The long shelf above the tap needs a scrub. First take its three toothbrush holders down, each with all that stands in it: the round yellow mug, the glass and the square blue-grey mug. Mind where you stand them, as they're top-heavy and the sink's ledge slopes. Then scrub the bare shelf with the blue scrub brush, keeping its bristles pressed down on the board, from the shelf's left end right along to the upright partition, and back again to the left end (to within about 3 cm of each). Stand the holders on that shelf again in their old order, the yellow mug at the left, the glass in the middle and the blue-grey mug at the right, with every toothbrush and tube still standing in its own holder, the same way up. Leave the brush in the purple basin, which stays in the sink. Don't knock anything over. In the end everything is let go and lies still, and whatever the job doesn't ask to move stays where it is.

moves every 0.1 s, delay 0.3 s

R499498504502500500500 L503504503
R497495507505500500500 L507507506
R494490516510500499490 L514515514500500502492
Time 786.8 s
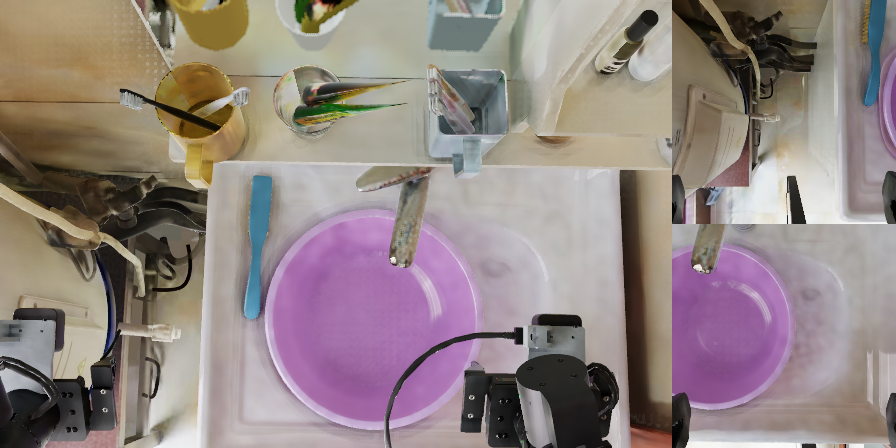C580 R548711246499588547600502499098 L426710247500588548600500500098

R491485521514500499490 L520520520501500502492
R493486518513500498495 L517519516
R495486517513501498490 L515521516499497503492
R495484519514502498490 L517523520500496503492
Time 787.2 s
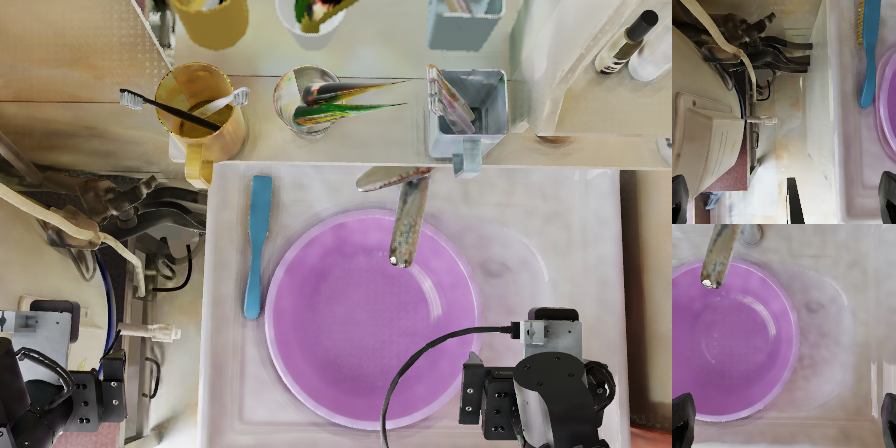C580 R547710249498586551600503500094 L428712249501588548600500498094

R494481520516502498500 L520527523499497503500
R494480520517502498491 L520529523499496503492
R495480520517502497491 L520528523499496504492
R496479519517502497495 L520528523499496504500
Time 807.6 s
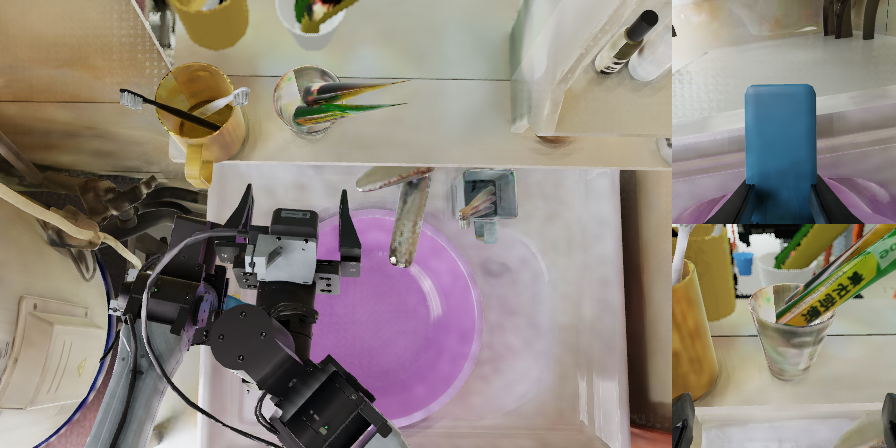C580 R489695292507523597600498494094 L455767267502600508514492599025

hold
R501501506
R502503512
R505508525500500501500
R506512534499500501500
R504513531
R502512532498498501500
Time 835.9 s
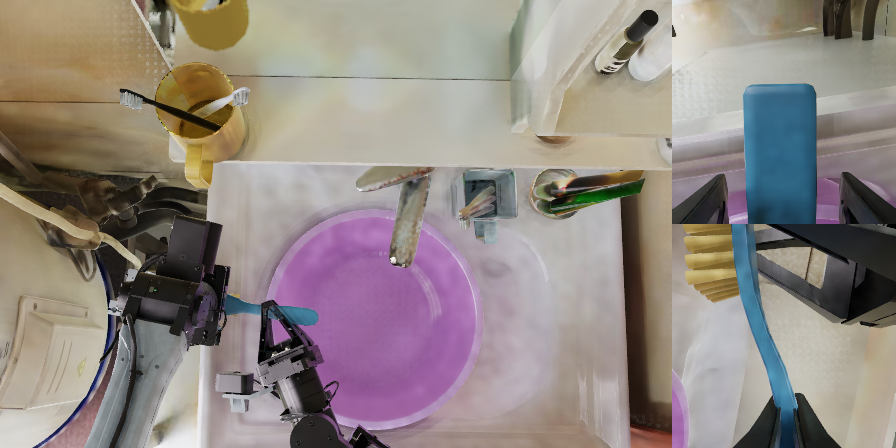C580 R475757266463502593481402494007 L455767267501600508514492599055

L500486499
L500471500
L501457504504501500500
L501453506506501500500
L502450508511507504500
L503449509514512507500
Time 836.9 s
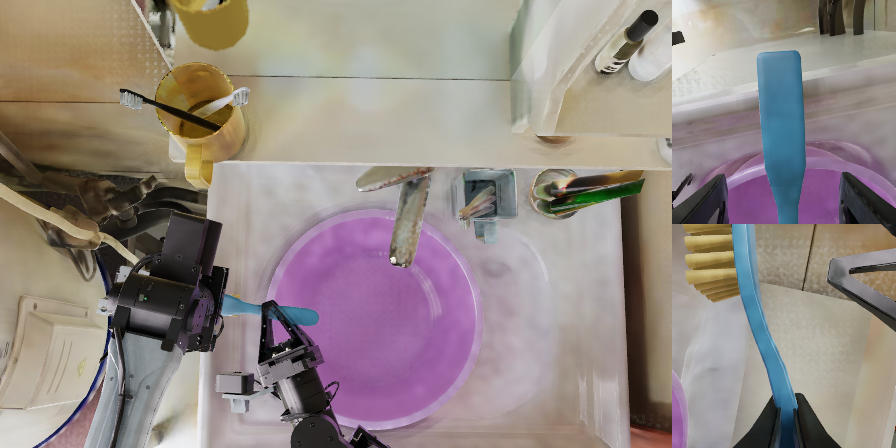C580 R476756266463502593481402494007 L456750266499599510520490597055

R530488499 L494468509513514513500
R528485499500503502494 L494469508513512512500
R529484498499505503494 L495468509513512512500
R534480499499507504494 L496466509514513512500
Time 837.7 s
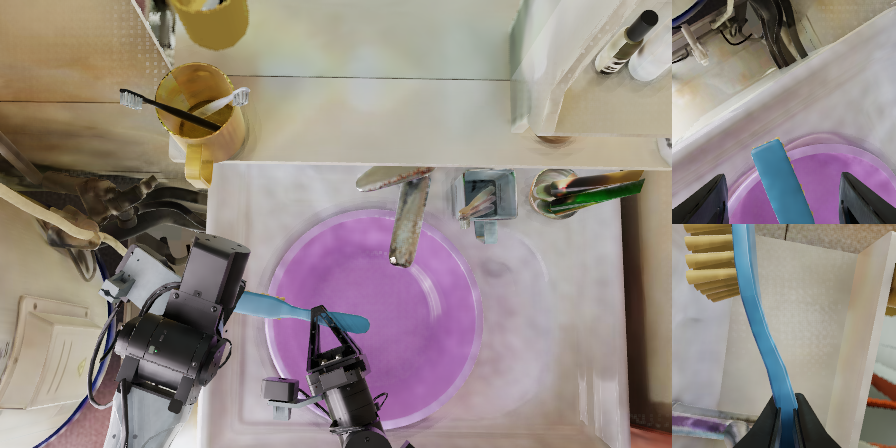C580 R493746264468500595485401494007 L458735269486593534553478582055

R539475503499518507494 L497463508514514512500
R539476503499518507494 L497464508514513512500
R539475503499519507494 L497464507514513512500
R539472503499519507494 L497464506514513513500
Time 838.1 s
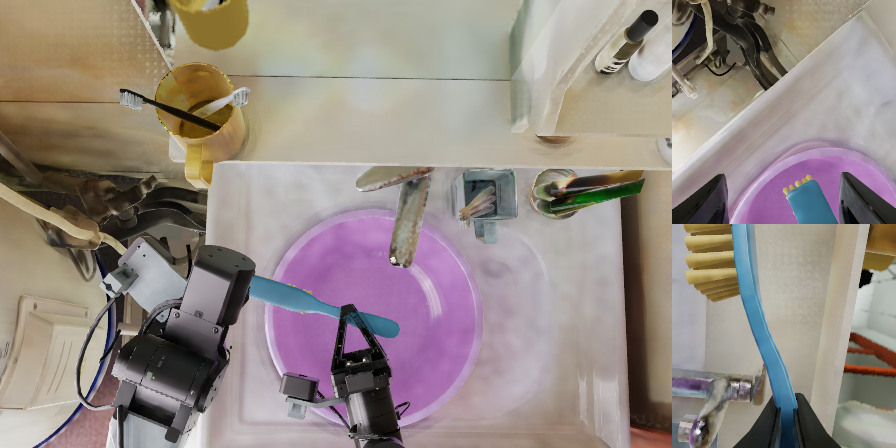C580 R503736264479498598490401496007 L458727271484587546565475571055

R537468504500519508494 L496466505513513513500
R537460505502519510494 L496465505514514514500
R539457505503520511494 L497463505514516516500
R532464504503517510494 L497464504514517518496
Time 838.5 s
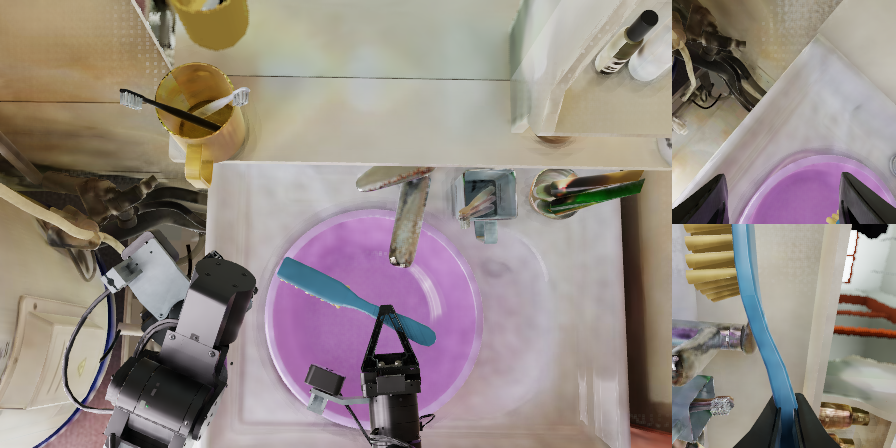C580 R515729264495501600493400501007 L459719273484579559577472558055

R525472504503514508494 L497466503514518519500
R514483504502509505494 L497468503514518520500
R508490504501506503494 L498468502513519520500
R504492504501504502494 L498470502512518520500
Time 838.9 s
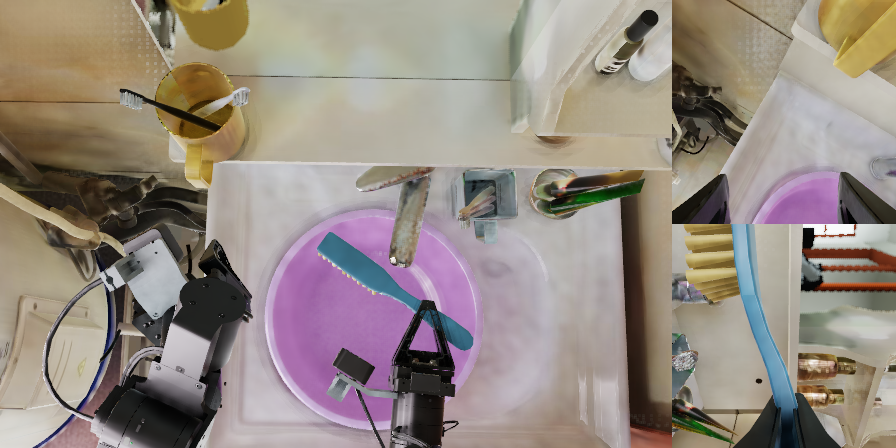C580 R524719264510500599501400500007 L460708275487569572586472542054

R503492504501504501494 L499475502510516518500
R502492504501503501494 L500482501508514515500
R502492504501503501494 L499486501506512513500
R501494504 L498488501505510511500
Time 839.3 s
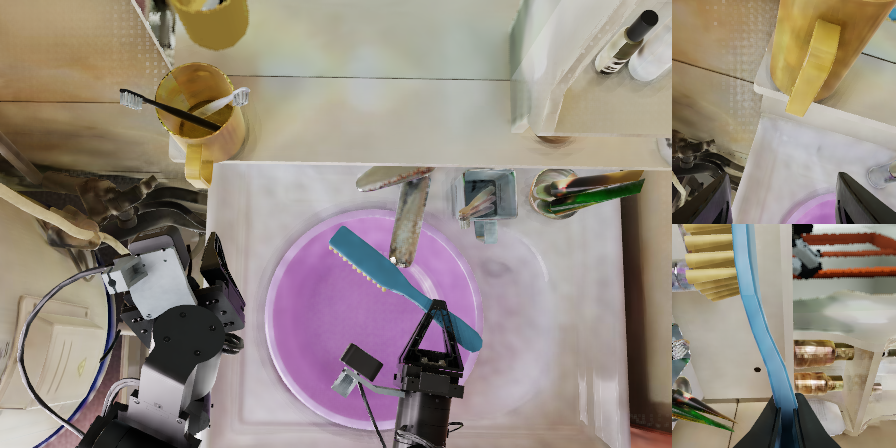C580 R527717264516500599504400500007 L461696277493553585597482518052

R501499503 L498489501505508509500
R500502503 L499489501505507507500
R499504502 L498490501505506506500
R498503502 L497493500503505504500
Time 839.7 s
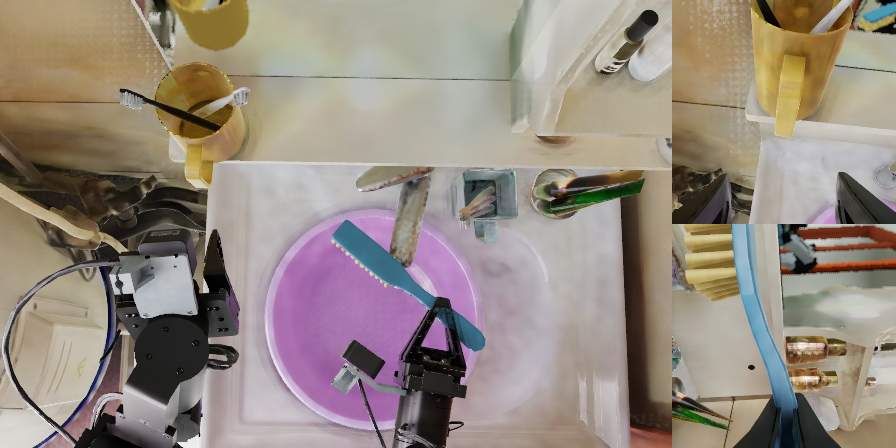C580 R528714265518499598506400498007 L462691278498546589600493506052

R499502501 L497494500503505504500
L498493500504505504500
L498493500503504504500
L497496499502502503500
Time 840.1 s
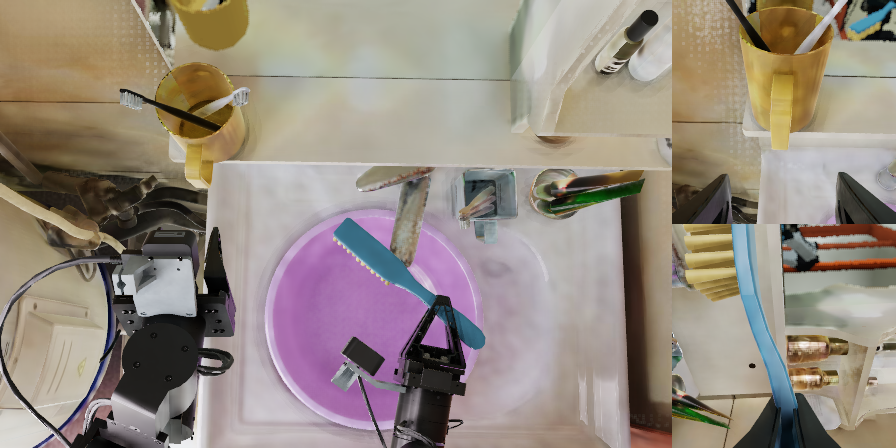C580 R528715265519499598505400498007 L462688279501543590600497500052

L497497500
L496497500
L496497500
L497497500
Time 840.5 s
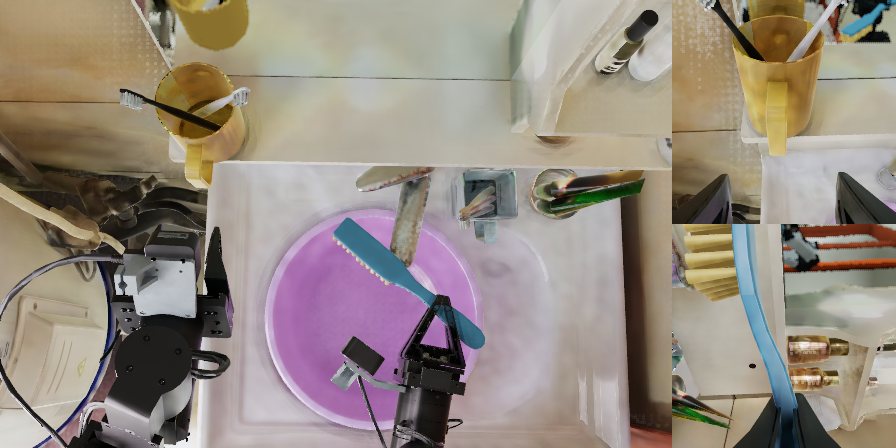C580 R528715266519499598505400498007 L462687279504541591600500496052

L497497499
L498498499
hold
hold
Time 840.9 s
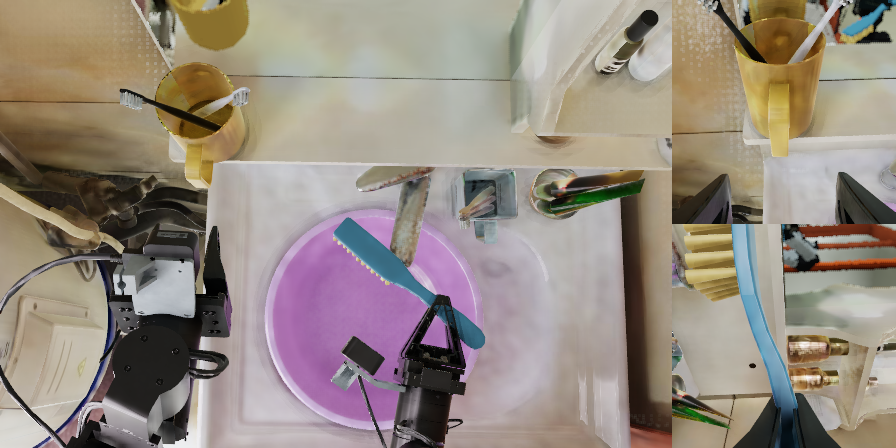C580 R528715266519499598505400498007 L462686279503540591600501496052

L500502501
hold
hold
hold
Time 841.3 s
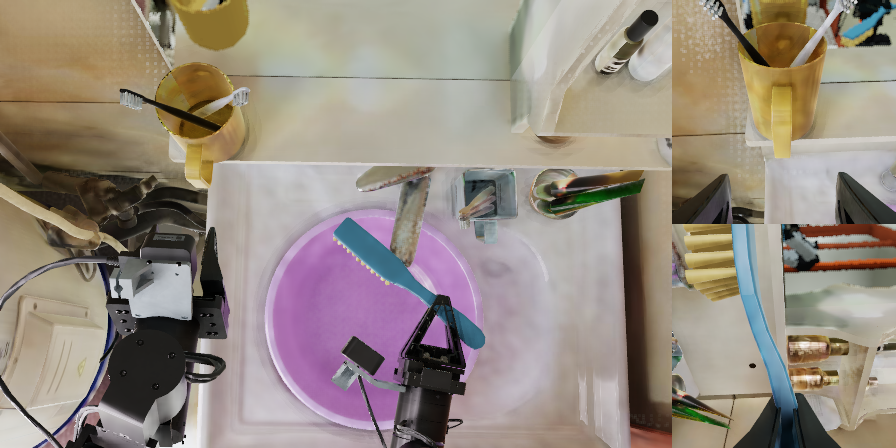C580 R528715266519499598505400498007 L462686279503540592600501496052

L500504504
L500507509
L501515520500502501500
L502523530500503502500
L504531539497503503500
L506534542495503503500
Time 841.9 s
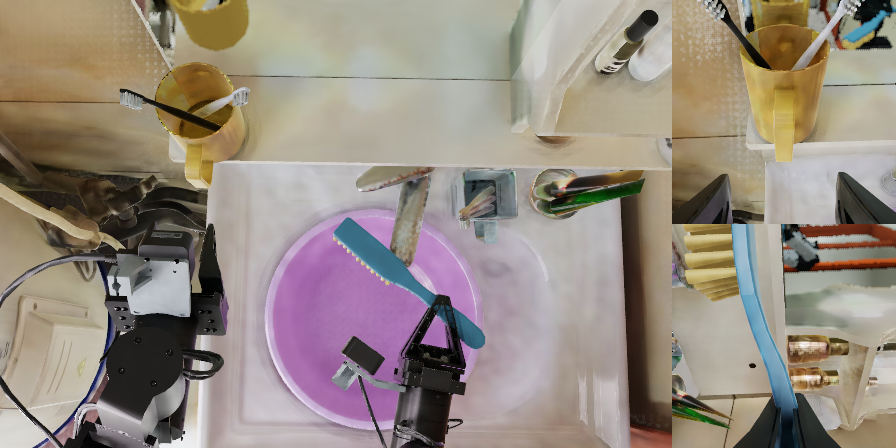C580 R528715266519499598505400498007 L461685280503538593600500496052

L507525538496503502500
L506514532498502501500
L506501523
L505491518
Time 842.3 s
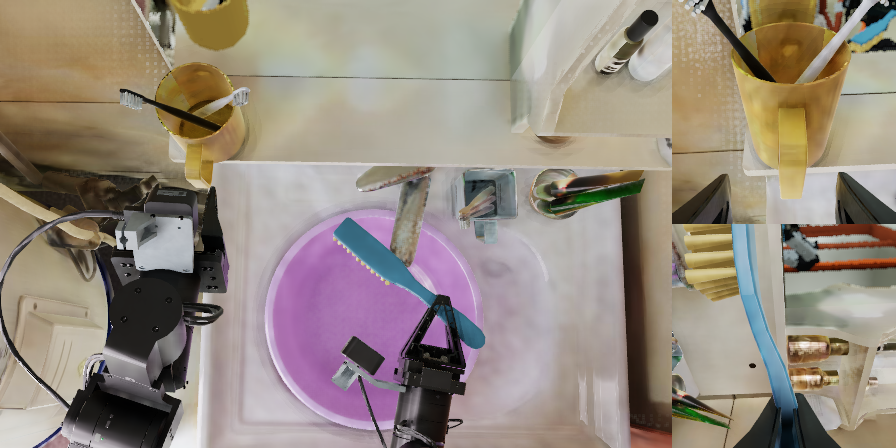C580 R528715266519499598505400498007 L460693292504538592600501495052

L503489512503501499500
L502490509
L502493507502500500483
L503493506501500500483
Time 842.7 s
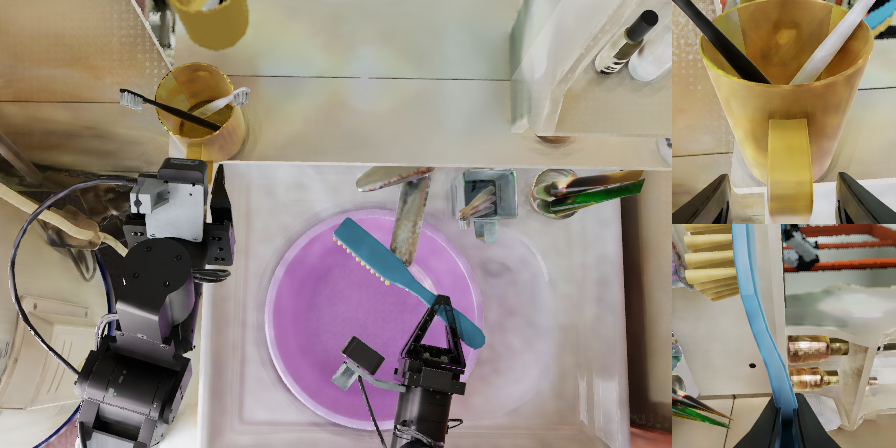C580 R528715266519499598505400498007 L461697298505541591600502494052

L503494506501500500492
L503494506
L502497504
L501499502
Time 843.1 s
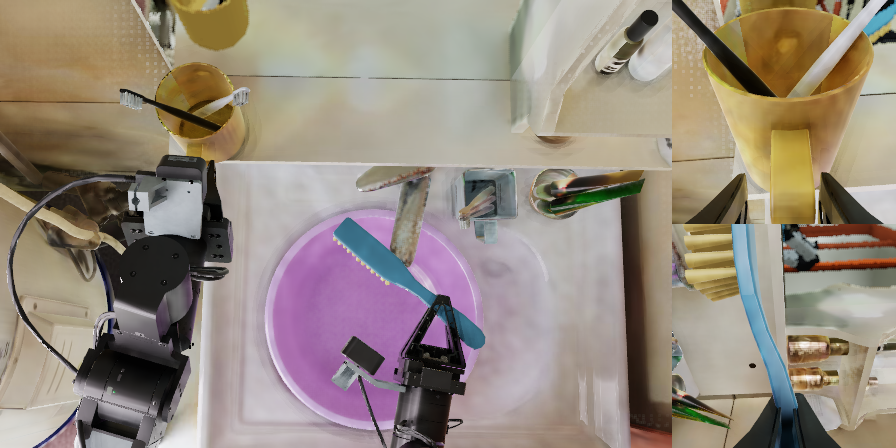C580 R528715266519499598505400498007 L461696299505540592600502494036

L501500500500500500464
L501501500500500500464
L501500500500500500486
L500500500500500500486
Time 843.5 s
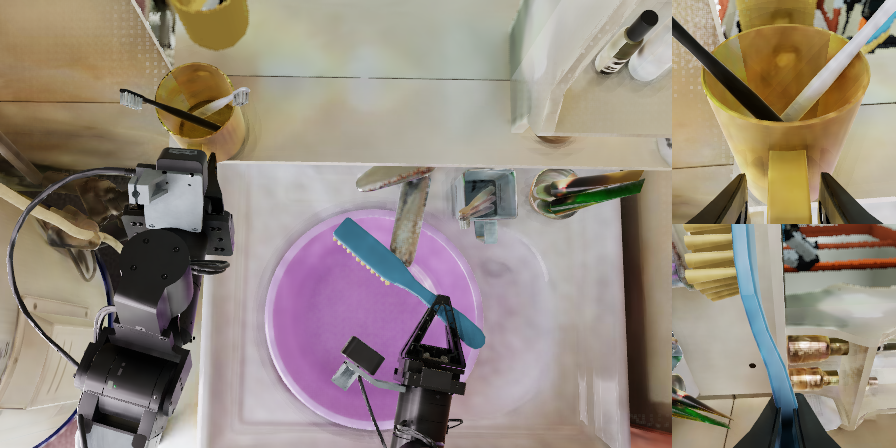C580 R528715266519499598505400498007 L462695300505539592600502494036

L501500500500500500486
L501496499
L501492499
L500483498
L500474497
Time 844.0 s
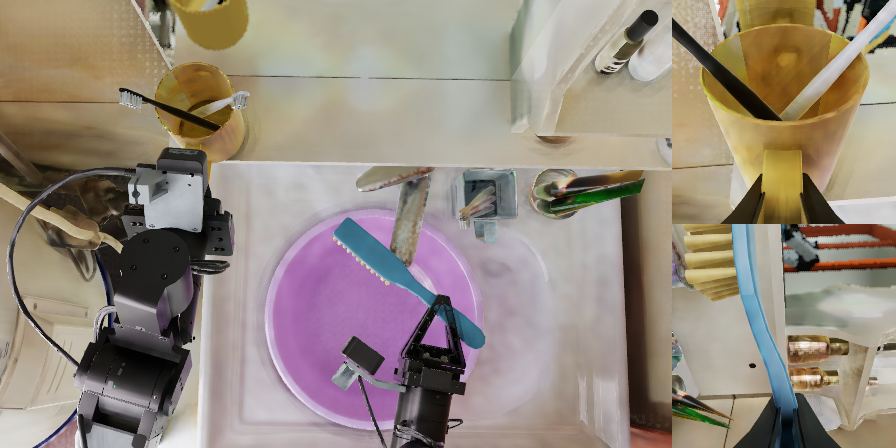C580 R528715266519499598505400498007 L462695300505539592600502494015

L500472497
L500473497504500499490
L499482498503500499490
L500490499
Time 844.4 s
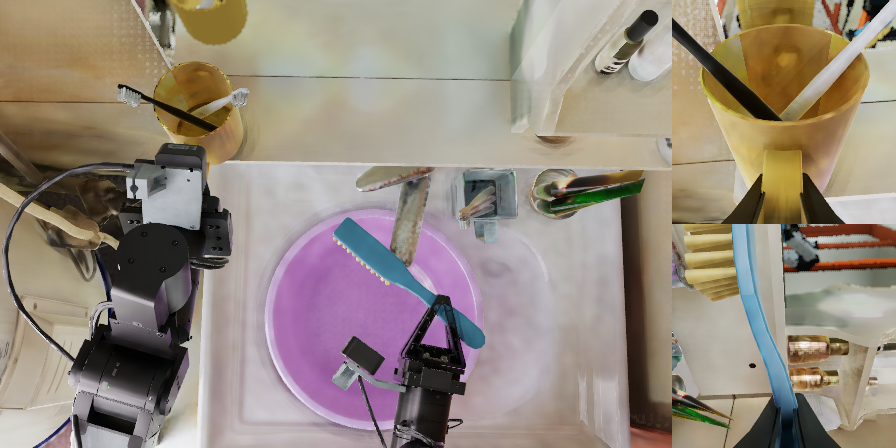C580 R528715266519499598505400498007 L462692300505542591600503494015

L500495500
L500495500
L500494499
L500493499
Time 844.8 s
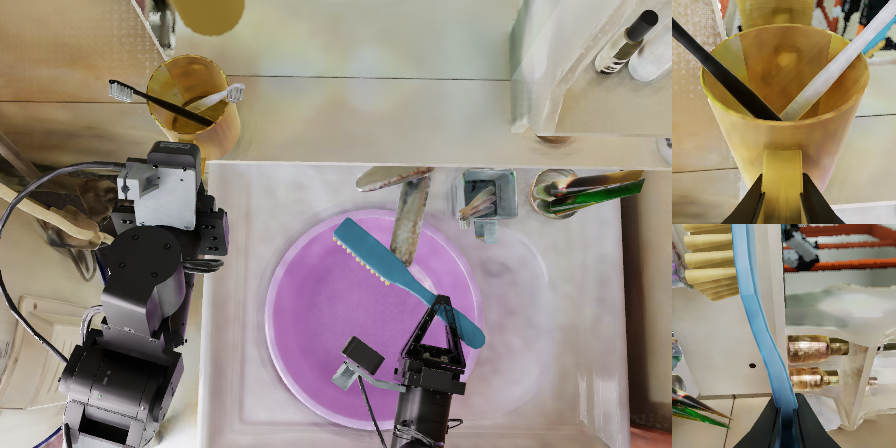C580 R528715266519499598505400498007 L461688299505540591600502494015

L500494499
L500495499
L500496499
L500496499
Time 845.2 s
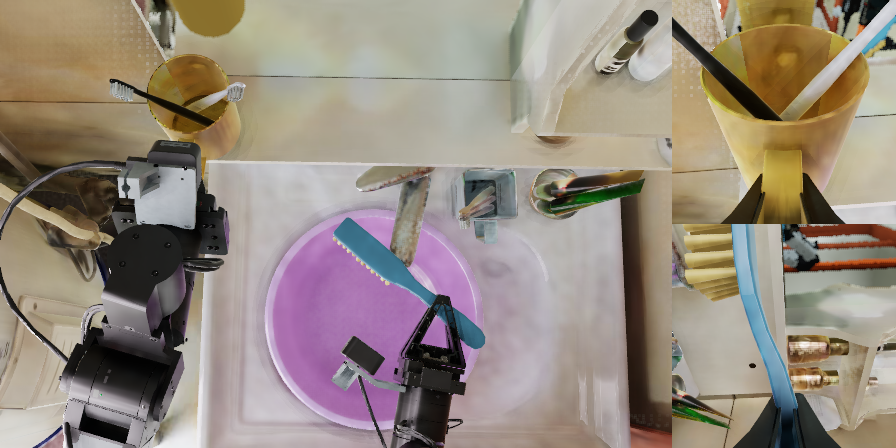C580 R528715266519499598505400498007 L461688299505540592600502494015

L500497499
L500498499
hold
L500498499
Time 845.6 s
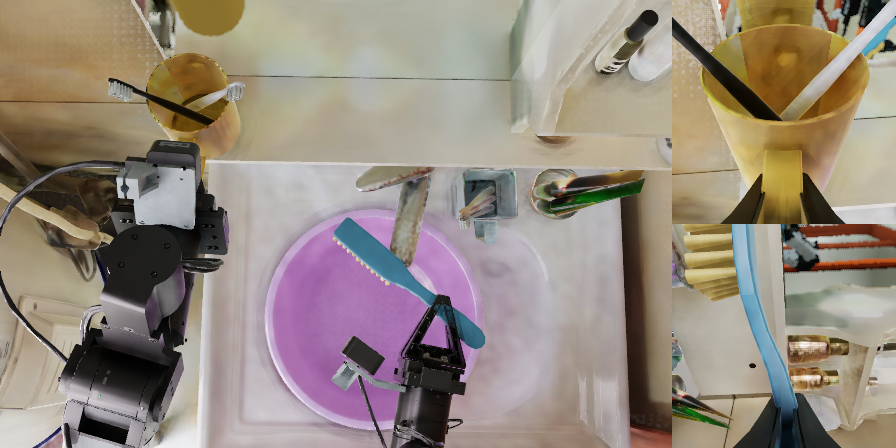C580 R528715266519499598505400498007 L461687299505540592600502494015

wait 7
L499498492
L499498485
L499497471
L498500460
L497503459498500500490
L495509459
L495516459496499500490
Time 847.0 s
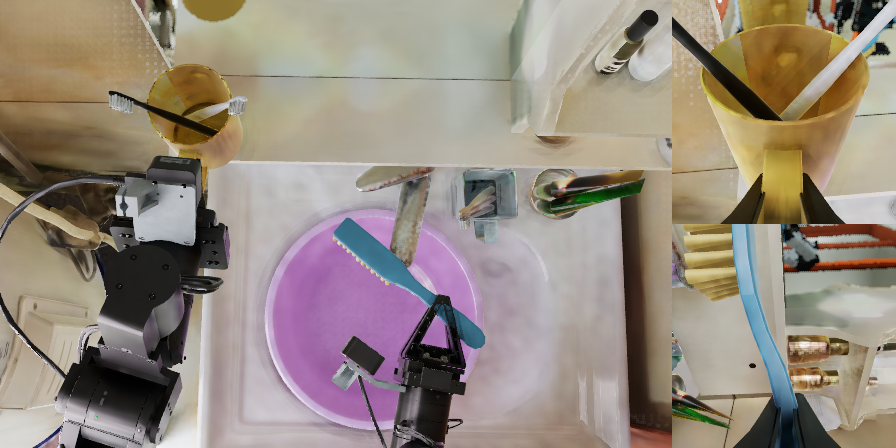C580 R528715266519499598505400498007 L463684294507538592600502492015

L496522458496499500490
L496520471496498500490
L497532483496499500490
L498547492496500501490
